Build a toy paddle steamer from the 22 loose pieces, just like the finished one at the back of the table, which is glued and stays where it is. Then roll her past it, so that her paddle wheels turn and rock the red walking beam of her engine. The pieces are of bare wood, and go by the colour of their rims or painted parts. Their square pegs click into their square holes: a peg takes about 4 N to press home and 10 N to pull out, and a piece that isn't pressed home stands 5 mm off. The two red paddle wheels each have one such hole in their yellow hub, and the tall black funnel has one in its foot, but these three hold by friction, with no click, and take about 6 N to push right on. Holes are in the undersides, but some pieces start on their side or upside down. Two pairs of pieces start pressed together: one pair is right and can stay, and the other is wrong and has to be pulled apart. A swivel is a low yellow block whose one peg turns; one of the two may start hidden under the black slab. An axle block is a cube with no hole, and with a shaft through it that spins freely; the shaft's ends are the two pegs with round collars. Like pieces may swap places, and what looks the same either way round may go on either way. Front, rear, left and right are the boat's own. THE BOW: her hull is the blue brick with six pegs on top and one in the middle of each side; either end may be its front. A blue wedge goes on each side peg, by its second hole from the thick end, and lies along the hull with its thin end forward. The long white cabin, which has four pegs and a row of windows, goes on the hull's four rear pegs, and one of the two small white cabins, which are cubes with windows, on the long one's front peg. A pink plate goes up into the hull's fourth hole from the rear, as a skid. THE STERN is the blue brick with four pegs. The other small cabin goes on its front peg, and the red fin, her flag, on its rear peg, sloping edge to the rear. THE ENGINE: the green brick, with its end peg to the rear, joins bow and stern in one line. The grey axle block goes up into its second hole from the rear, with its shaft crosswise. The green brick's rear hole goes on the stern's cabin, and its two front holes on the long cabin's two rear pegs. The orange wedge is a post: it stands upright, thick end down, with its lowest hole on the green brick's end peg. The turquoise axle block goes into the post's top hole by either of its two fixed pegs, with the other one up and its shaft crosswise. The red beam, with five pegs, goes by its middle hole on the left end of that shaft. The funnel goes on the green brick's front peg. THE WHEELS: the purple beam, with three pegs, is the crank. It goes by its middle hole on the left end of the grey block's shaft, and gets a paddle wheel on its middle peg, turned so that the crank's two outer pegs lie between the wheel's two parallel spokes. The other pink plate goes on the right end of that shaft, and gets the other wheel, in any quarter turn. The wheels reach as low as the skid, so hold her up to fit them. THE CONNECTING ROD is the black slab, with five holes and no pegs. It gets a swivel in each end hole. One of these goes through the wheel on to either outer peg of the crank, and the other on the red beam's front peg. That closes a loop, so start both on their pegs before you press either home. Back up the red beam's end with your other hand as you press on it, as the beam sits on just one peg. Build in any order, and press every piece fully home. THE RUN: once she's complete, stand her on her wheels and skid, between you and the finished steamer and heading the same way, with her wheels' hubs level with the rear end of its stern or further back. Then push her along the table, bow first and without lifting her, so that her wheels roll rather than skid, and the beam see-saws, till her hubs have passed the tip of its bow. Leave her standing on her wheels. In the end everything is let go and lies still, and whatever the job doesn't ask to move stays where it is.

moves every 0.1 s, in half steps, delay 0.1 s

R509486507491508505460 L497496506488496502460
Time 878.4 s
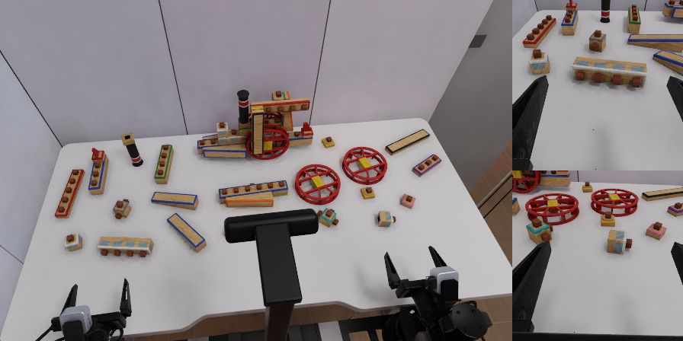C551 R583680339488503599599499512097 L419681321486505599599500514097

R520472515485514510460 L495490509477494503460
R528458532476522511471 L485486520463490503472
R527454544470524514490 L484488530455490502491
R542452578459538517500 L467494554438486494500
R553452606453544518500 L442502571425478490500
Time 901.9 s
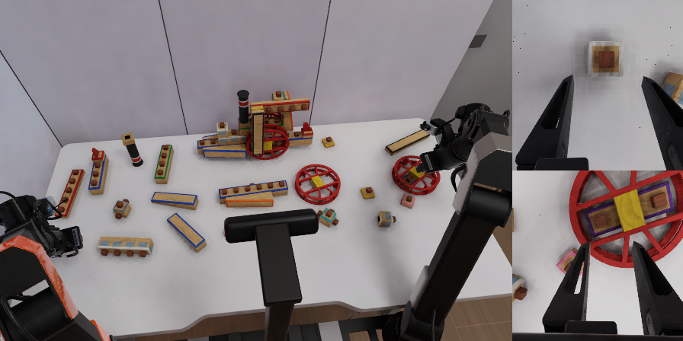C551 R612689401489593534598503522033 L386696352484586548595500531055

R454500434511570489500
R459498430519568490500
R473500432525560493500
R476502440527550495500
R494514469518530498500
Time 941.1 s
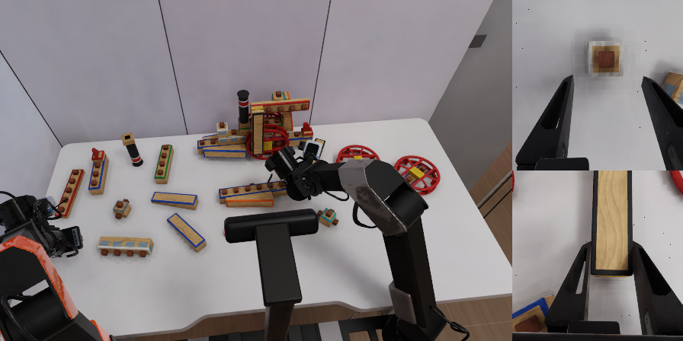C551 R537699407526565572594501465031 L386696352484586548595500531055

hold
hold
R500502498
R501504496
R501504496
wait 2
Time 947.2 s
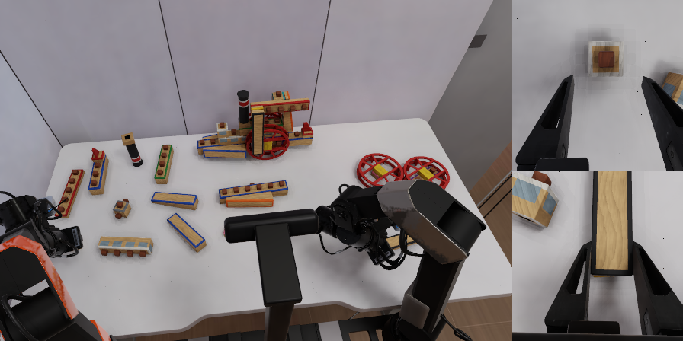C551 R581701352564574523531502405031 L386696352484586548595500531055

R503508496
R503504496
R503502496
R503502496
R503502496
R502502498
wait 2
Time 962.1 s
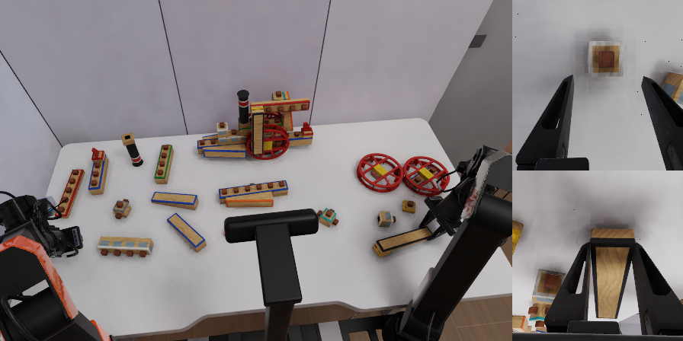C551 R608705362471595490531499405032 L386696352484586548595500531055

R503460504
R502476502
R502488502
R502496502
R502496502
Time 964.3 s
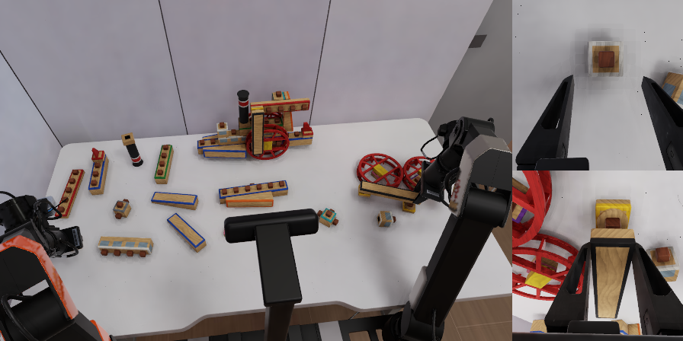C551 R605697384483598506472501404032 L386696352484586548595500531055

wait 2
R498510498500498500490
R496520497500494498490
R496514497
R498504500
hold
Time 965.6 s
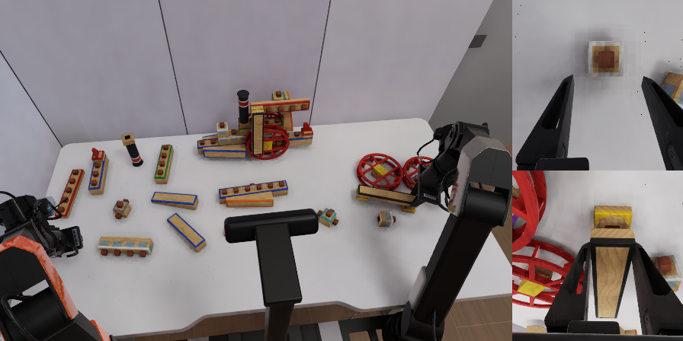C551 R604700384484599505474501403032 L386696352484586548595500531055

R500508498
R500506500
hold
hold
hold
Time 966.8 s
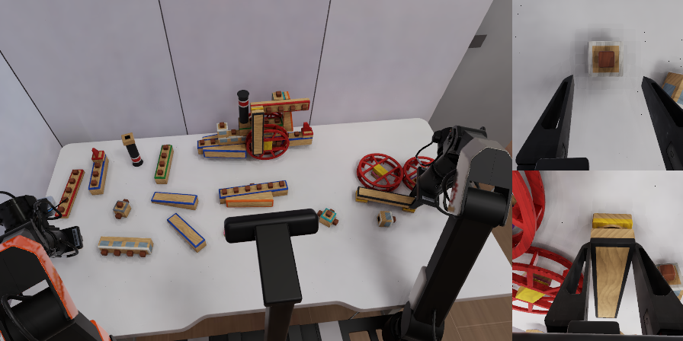C551 R605703384484599507474502403032 L386696352484586548595500531055

R500504498
R500504498
R500504498
R500504498
R500504498
R500504498
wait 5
R500496500500498500490 L497512506
R501490504504498499490 L494524513
R501490504 L496532514
R502490502 L496534512498498500500
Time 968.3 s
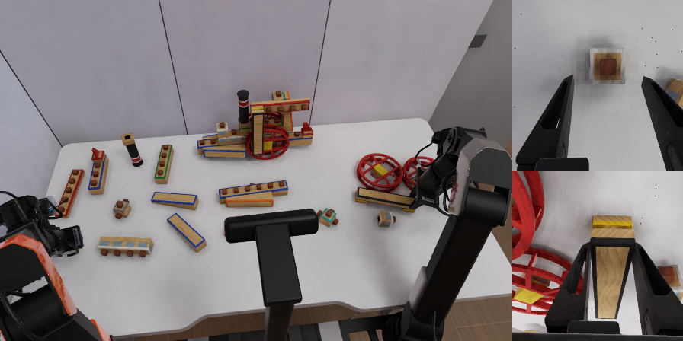C551 R605703384484599507475502403032 L385698354484586549595501531055

R502492502 L496532512
R500492502 L498532514
R502492502 L498532512
R502492502 L499530510
R499494504 L499520506
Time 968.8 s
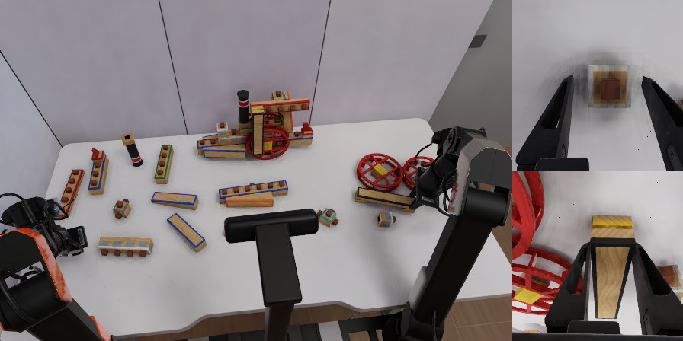C551 R605703384484599507475502403032 L384704357483585549595501532055

R500496502 L500510502
L500504500
hold
hold
hold
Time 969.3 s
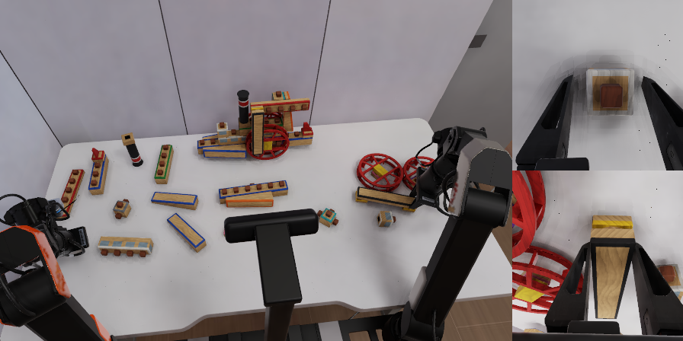C551 R605703384484599507475503403032 L384706357483586548595501532055

hold
L500502500500500500460
L502502500500500500460
L502500500500500500461
L500500500500500500470
L500500500500500500470
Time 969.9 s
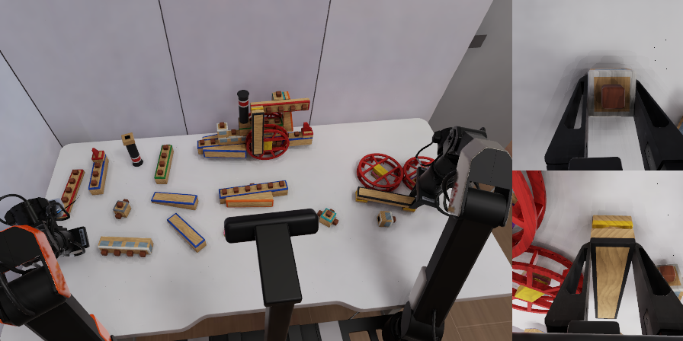C551 R605703384484598507475503403032 L384706357483586548595501532031

L500500500500500500470
L498480500
L496458497
L496450499
L494450503505500505490
L496470501503500504490
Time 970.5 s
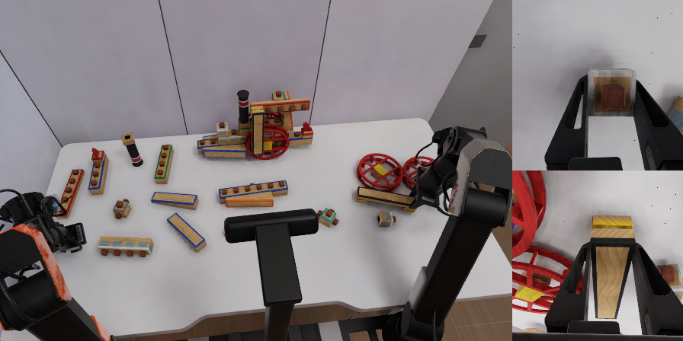C551 R605703384484599507475503403032 L384701357484587547595500532031

L496484499
L498492500
L498494500
L498494500
L498494500
L498496500
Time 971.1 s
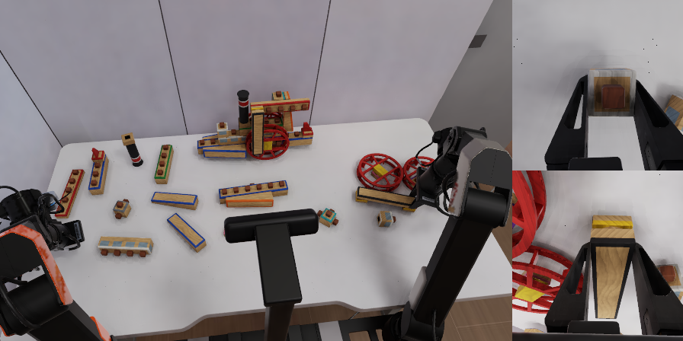C551 R605703384484599507475503403031 L384699357483586548595501532031

hold
hold
hold
R500500500500500500521
R500498500500500500521
R502500500500500500518
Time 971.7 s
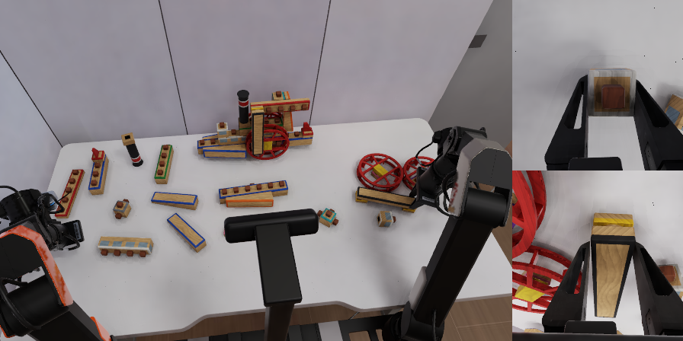C551 R605702384484599507475503403041 L384698357483586548595501532031

hold
hold
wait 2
R504474499 L501492526500504500490
R508448497 L501484553498508498490
R482438502503498504500 L504472593500516498490
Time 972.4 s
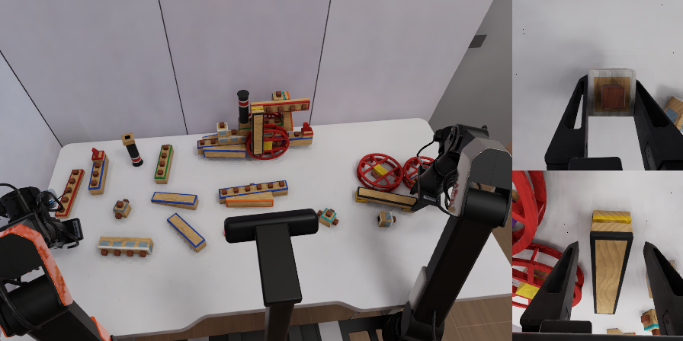C551 R605700384484599507475502403052 L383696359483586549595502531031

R453440506505494511500 L507470616498520498490
R407454504508486519500 L516474623496520497490
R378470504509480521500 L525482620496520497490
R360478504507476525500 L525510590496516497490
R360482510507476527500 L518532561496510497490
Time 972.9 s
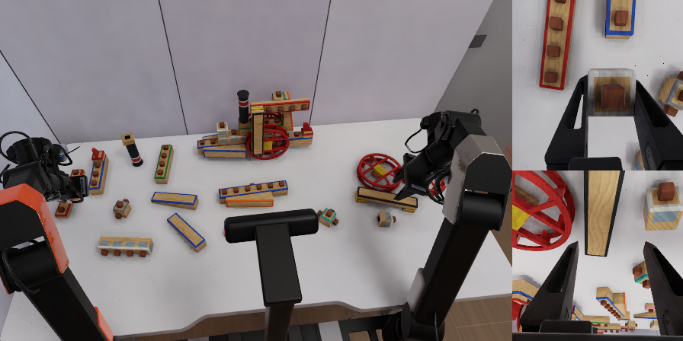C551 R586689385470595509484504401052 L386686385490584553599502516031

R364490525505478527500 L513540526493504495490
R364496537501478524500 L507532509494500497490
R367510547497478522500 L504516503
R368524551495478522500 L504508503
R367536545491480519500 L502504502
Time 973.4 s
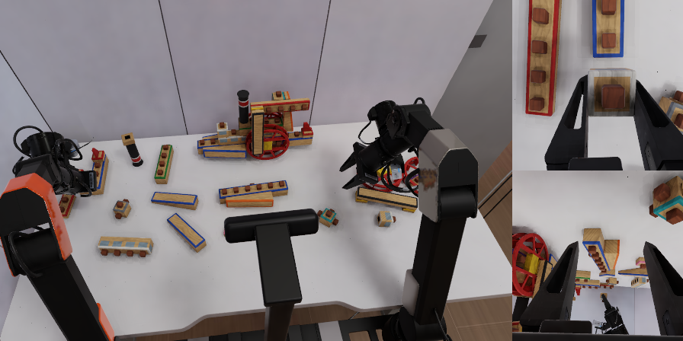C551 R552685392448585504501505400052 L387691390492586550599502513031

R364542537489480519500 L502504500
R376544522490482515500 L502504500
R392548512490484513500 L502504500
R425548502493490507500 L502504500
R452550498 L502504500
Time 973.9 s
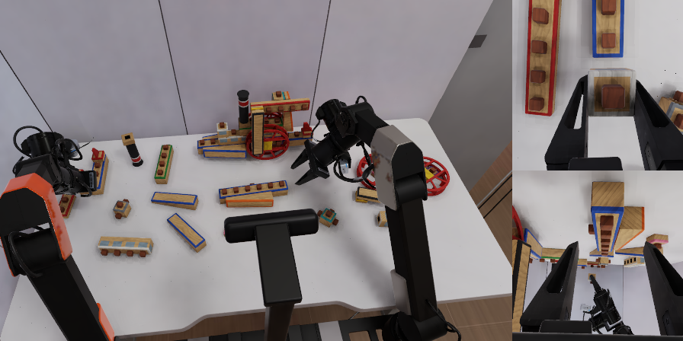C551 R523692398436577492515502401052 L387691390492586550599502513031

R478532495
R492514497
R498504500
hold
hold
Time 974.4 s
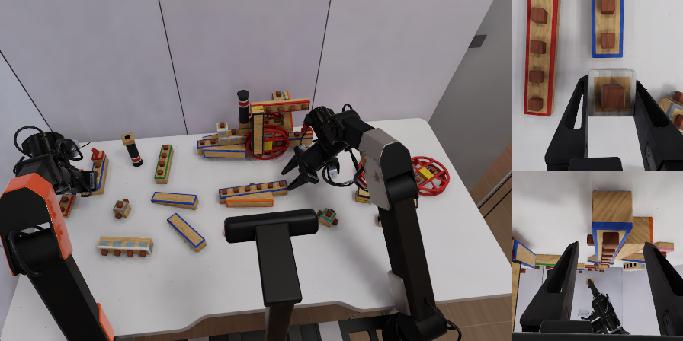C551 R519697398436576490516500401052 L388691390492586550599502513031

L497504524
L494508546
L493514554
L494520548
L496522528
L499524510
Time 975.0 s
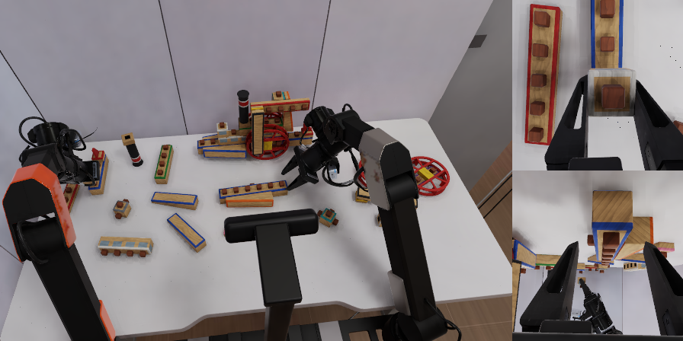C551 R519697398436576490516500401052 L387692399492586551599502513031

L500516500
L498506500
hold
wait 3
L498504500
L500508500
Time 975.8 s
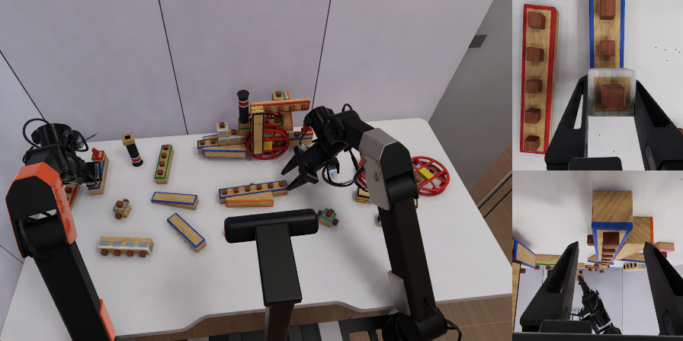C551 R519697398436576490516500401052 L387695400492586550599501513031

L500510500
L500510500
L500506500
L500506498
L501506496
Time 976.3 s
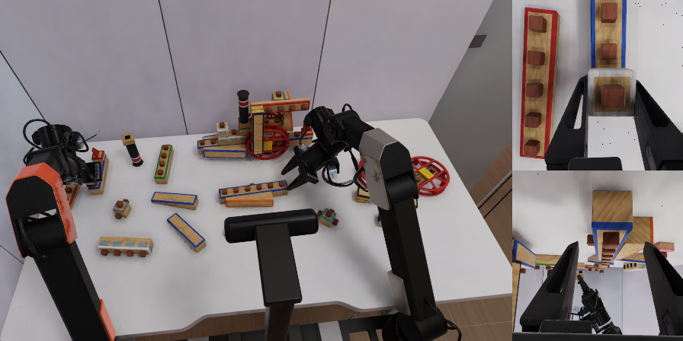C551 R519697398436576490516500401052 L386695401492586551599502513031

L500504498
L501504496
L501504496
L501504496
L501504496
L500504498
L500504498
L502504498
L502504498
L500504498
L501502492
L500500488
L499500490
L500496498
L497488504
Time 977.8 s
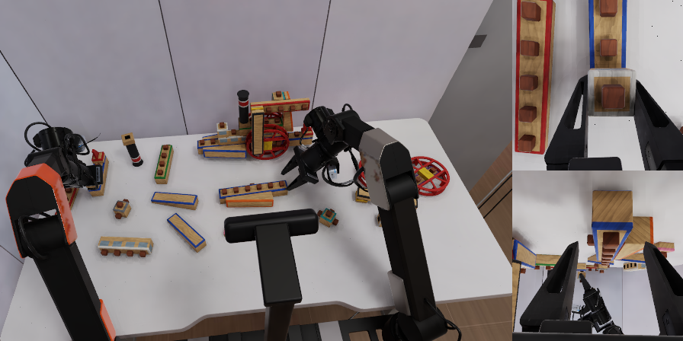C551 R519697398436576490516500401052 L387697399493587549599501513031

L497488504
L497490506
L497490506
L497490504
L497490504
L497492504
L497494504
L499494504
L500494502
L500496502
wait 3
L500502500502500500490
L500504500
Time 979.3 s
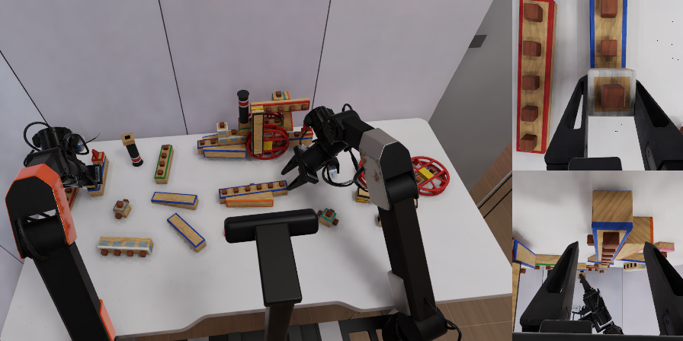C551 R519697398436576490516500401052 L387696399492586550599501513031

L501518494
L501532492496500499490
L501528492494500497490
L501524494494500497490
L501522494492498497490
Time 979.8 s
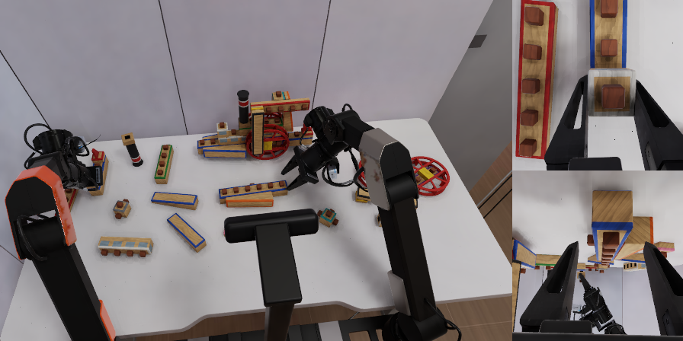C551 R519697398436576490516500401052 L386697399492585552599502513031

L501522494492498497490
L501522494492500497490
L501522494494500499490
L501520494494498499490
L501516494
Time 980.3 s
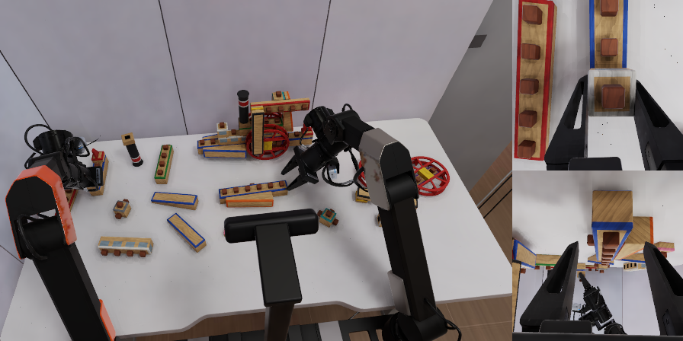C551 R519697398436576490516500401052 L386698399492585552599502513031

L501512494
L501512494
L501512494
L501512494
L499512494
L499512494
L501512494
L501512494
L501512494
L499512494
R492508499 L498500500500500500490
R484518498 L497488506504500501490
R483524494 L499488506
R485524494500500500500 L499490504
R484526496 L499492504
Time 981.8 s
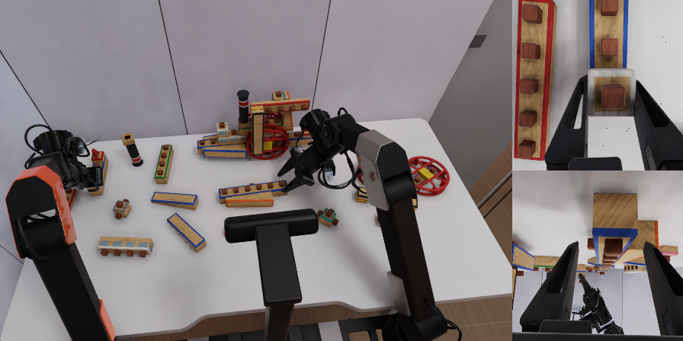C551 R516700398436576490515501401052 L386698399492585551599502513031

R482530496 L499490504
R483526494 L499490504
R487524494 L499490504
R492516497 L499492504
R498508498 L500492502
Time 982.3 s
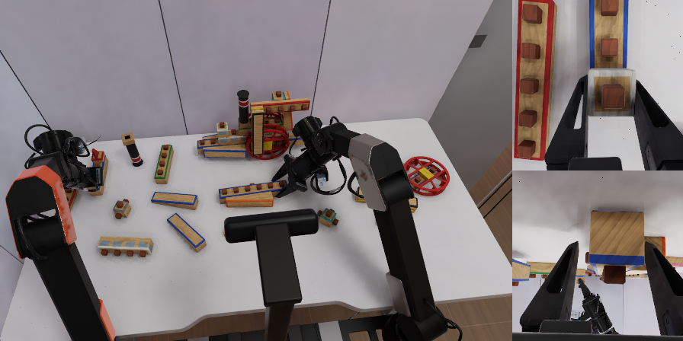C551 R512705397436576491515501401052 L386698399492585551599502513031

R500504500 L500494502
L500494502
L500496502
L500496502
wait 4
R500502498
hold
hold
hold
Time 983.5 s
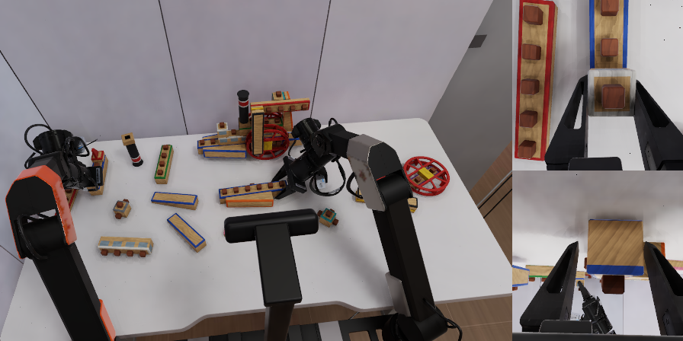C551 R512706397436576490515500401052 L386698399492585552599502513031

hold
hold
R500502500500500498460
R500502500500500498460
R500500500500500500463
R500498500500500500470
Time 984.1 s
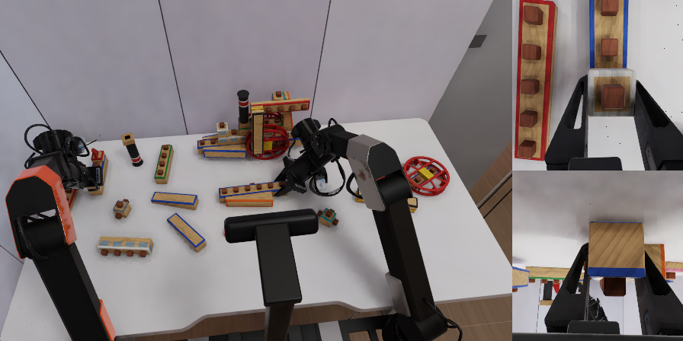C551 R512706397437577491515501401032 L386698399492585552599502513031

R500498500500500500470
R500500500500500500470
R498478500
R498456502502500502490
R497452504
R496452503503500504490
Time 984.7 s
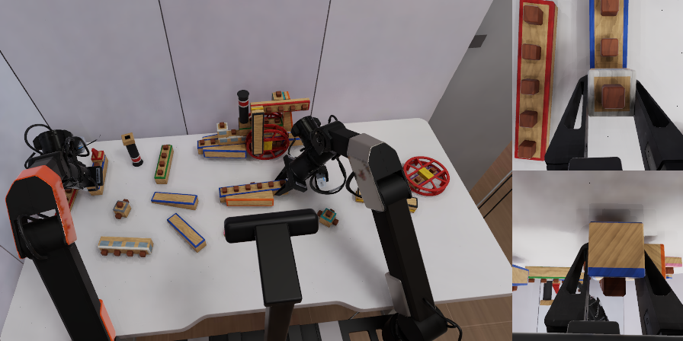C551 R512704396437577490515499401032 L386698399492585552599502513031

R498468502
R498482502
R498490500
R498492500
R498492500
R500494500
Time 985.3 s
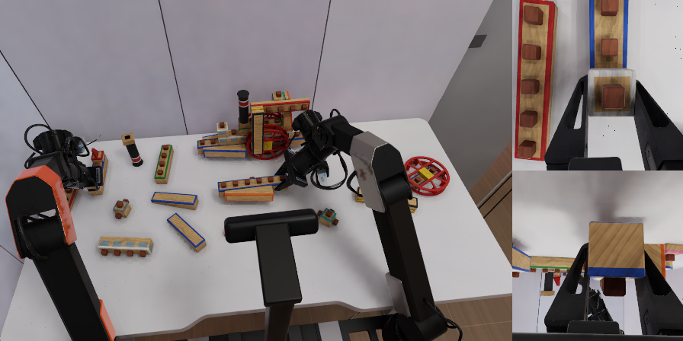C551 R512699397436577490515500401032 L386698399492585552599502513031

R500496500
hold
hold
hold
L500500500500500500522
L500500500500500500522
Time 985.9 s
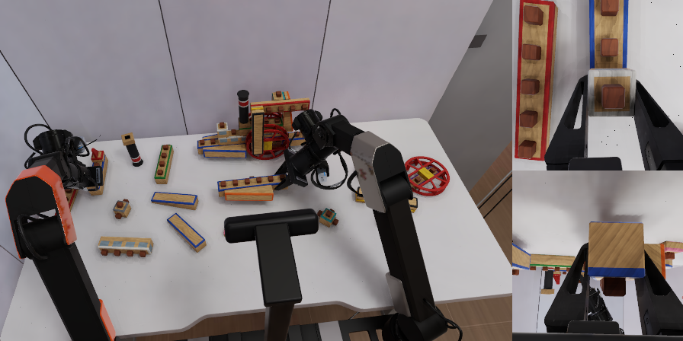C551 R512699396436576491515500401032 L386698399492585552599502513033

L500500498500500500518
L501504496
L500504498
L500504498
L500504498
R488486480512488498490 L502484484
R479472459525476495490 L504460472
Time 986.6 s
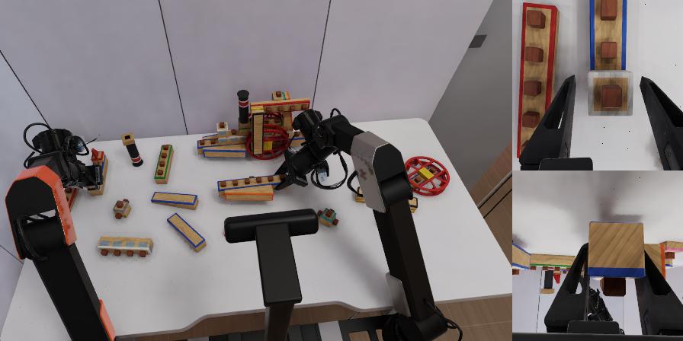C551 R512698396436577491516502401032 L386697399492585552599502513052

R465444429541460493490 L526438467504506499500
R459426414553452493490 L548426470510512499500
R456418418559446496490 L587424469519520496500
R459420428561444496490 L619430467525526495500
R459432446563448496490 L633434455529530494500
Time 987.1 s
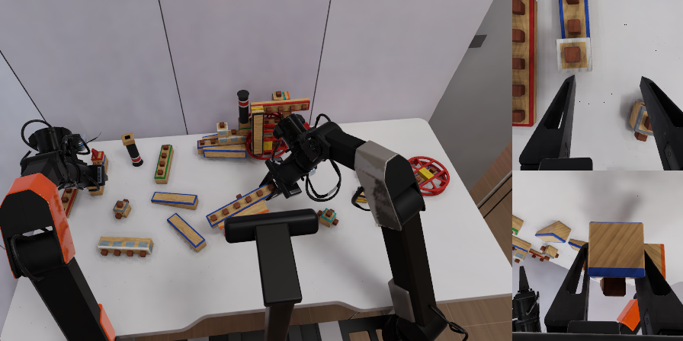C551 R503686380444583500553535423032 L397686392499582557600498505052

R457438456561448494490 L636434445529534492500
R455442460562446492490 L634442435530536490500
R452442464562446492490 L634448431532538488500
R452444467560448492490 L636462429532542484500
R453446472560450492490 L638470429535546482500
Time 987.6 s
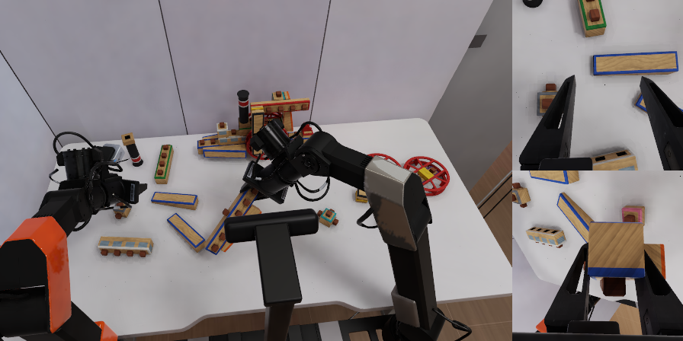C551 R492673370446582519581557484032 L430676380526567570596490474052

R455454486562452490490 L638480433533550480500
R454460498562452490490 L641488438533554478500
R458474513554460491490 L623494439529550482500
R463488523545468492490 L605500437520546482500
R473500523531480492490 L575498447516534486500
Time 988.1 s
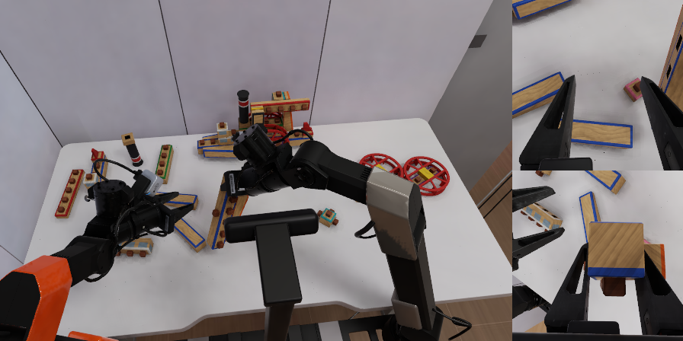C551 R482662368441573536579542545032 L462672366564540565574487435052

R482502516521488495490 L554500459511524491500
R489504507510494497490 L527502475504514497500
R494504503 L511500489500506498500
R497504504
R497504504
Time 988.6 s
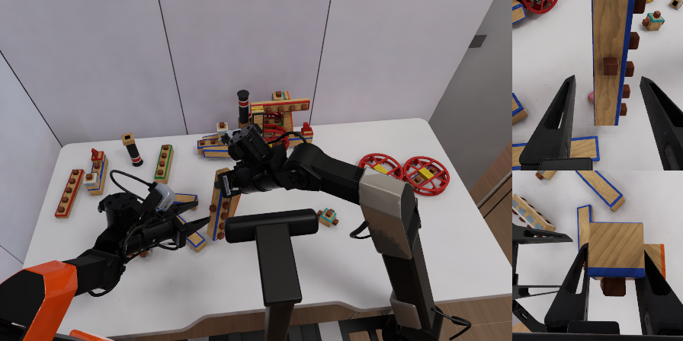C551 R480662370440570539576533556032 L471672359575532558564487424052

R498504502
R497504504
R498502502
hold
hold
hold
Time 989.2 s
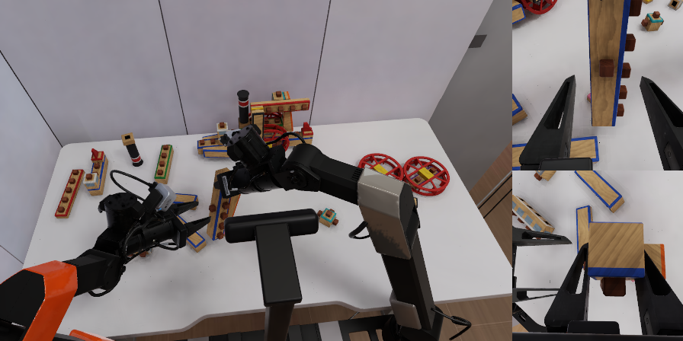C551 R479663371441570540576533556032 L471672359576532557563487424052

hold
L509506509
L518510518500500502500
L521516521
L522518519497500504500
L524518519
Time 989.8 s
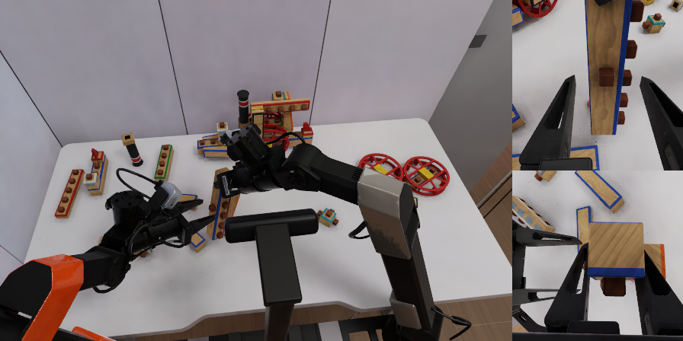C551 R479662371441570540576533556032 L474672361575532558563488423052

L526518519
L524518519
L522518517
L513512512
L505510505
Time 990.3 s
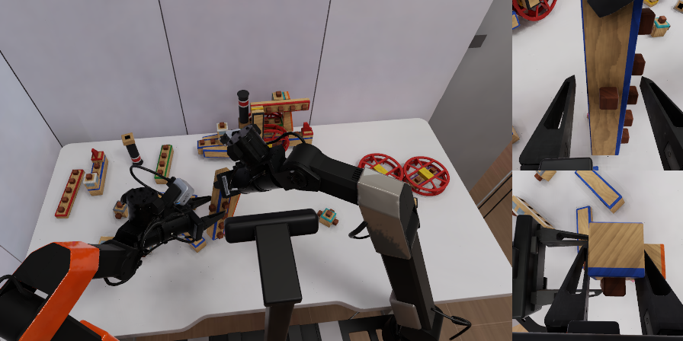C551 R479662371441570540576533556032 L479675364575532558563489423052

L501506504
L502504502
L500504502
L500504502
L500504502
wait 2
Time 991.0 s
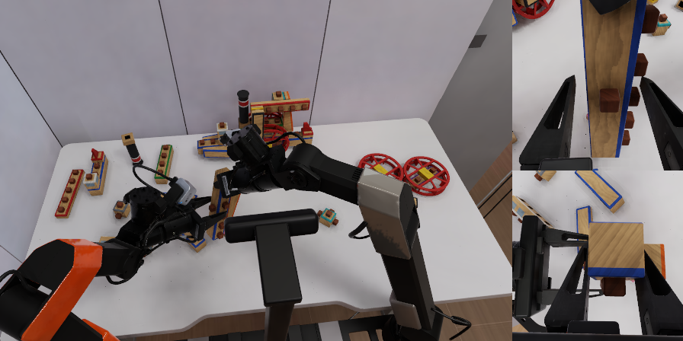C551 R479662371441570540576533556032 L479676365575533557563488423052

hold
hold
L500498502500500500460
L500498502500500500460
L500498500500500500463
L500500500500500500470
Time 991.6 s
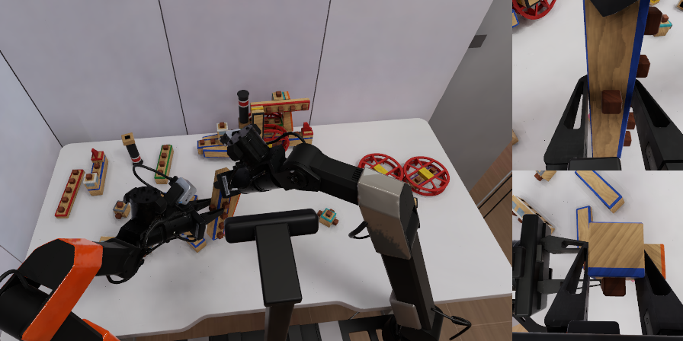C551 R479662371441570540576533556032 L479675365575533558564489424032

L500500500500500500470
L500500500500500500470
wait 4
R500502500500500500519
R500500500500500500519
R502502500500500500516
R502504498 L500496500
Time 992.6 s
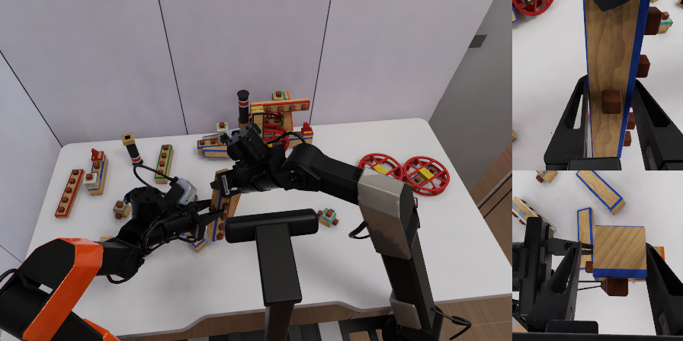C551 R479662371440569540576533556048 L479676365575534557564488424032

L500496500
R502504500 L500496500
hold
R518484486
R536464474
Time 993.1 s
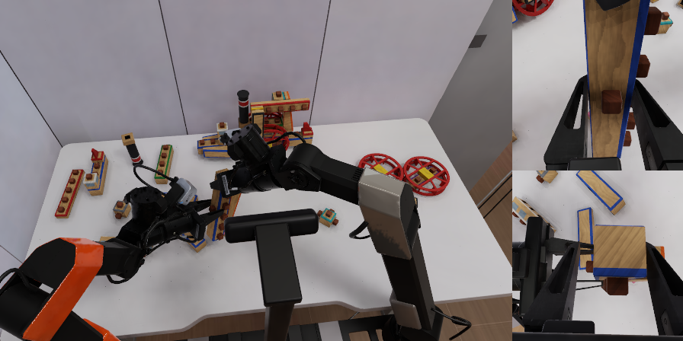C551 R479662371440569540576533556050 L479676365575534557564488424032

R540450469
R538446473
R522466485
R509482495
R502494500
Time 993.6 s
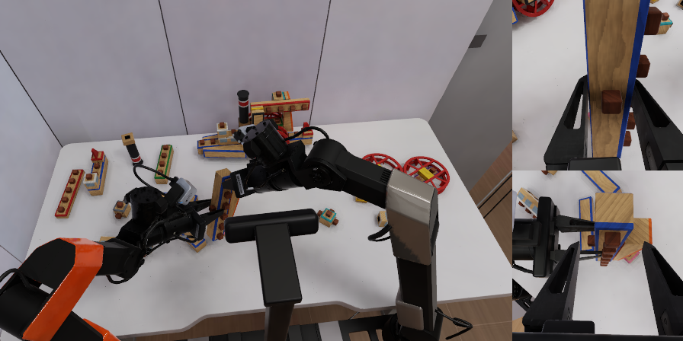C551 R487654365440569540576532557050 L479676365575533557564488424032

hold
hold
R499492508496494514500
R500486516492486527500 L500502498
R525472527496476544500 L508494497501504496490
R543448528500470559500 L517486496499506492490
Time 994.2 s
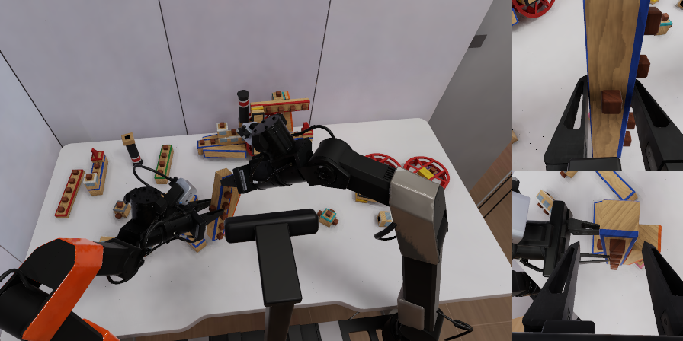C551 R485653367428562531565545562050 L479676365575533557563488424032

R579436512512468560500 L541460491498516482490
R598434491522464559500 L564442486496526471490
R614456460529464552500 L582422474494538465490
R620476443536466545500 L591414466493544463490
R604508433532474530500 L582422458492544467490
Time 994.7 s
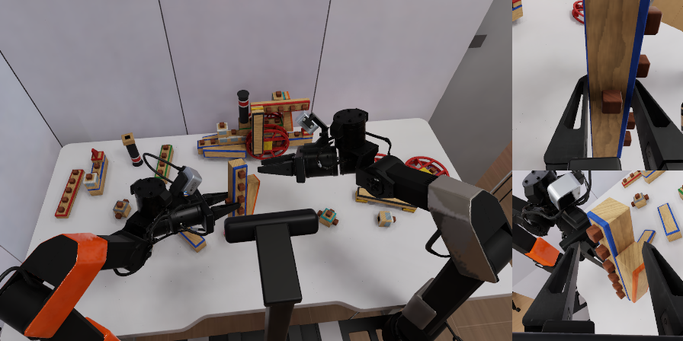C551 R504641365401517504512556582050 L492661360591515539542472413032

R585528438529482522500 L572434457491542473490
R557530447521486513500 L551458464492532483490
R541528461513492508500 L538470473495524489490
R521514479508496503500 L522490487497514496490
R509506493 L510500497
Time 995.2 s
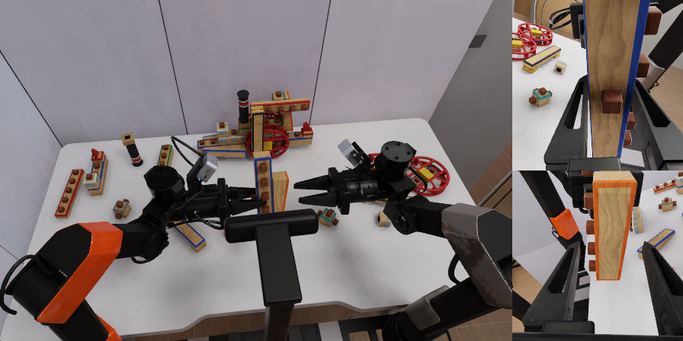C551 R520647352400502491492540591050 L505647351599498511510463408032

L504506503
L504506501
L502506500
L502506500
L502506502
L502504500
hold
